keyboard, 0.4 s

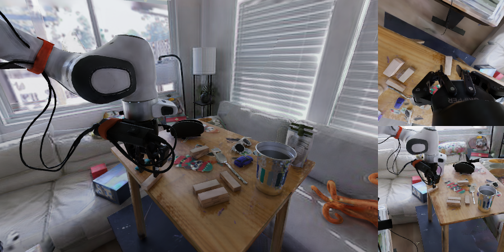R -124 308 411, -1 100 0, -91 -1 42, 47. Camera 355, -1 38 92, 100 3 0

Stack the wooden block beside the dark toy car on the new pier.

> f13 x1
